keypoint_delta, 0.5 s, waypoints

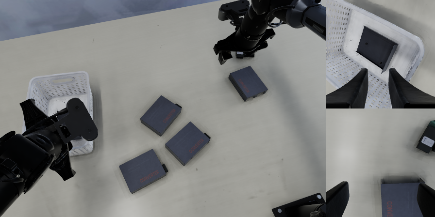R 204 527 449, -6 98 16, 94 0 34, 76. L -222 482 193, -13 85 51, 44 51 -74, 22. Camera 620, 0 88 47, 100 0 0

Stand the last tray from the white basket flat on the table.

R561534577517500551527498465 L451524604523513358550560371
